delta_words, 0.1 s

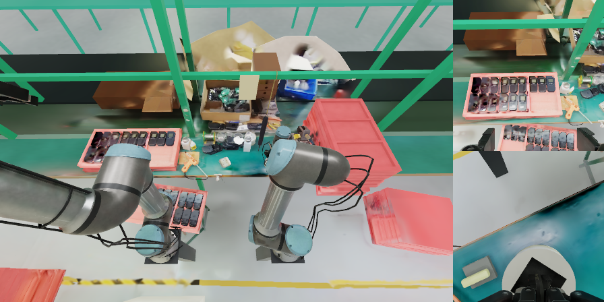R 293 1078 600, 0 100 0, -91 0 42, 9. L -542 341 368, -1 87 49, 100 1 0, 88. Camera 1126, -1 85 53, 100 1 0

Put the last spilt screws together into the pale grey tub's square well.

R left 1 up 20 tipaway 0 open 7
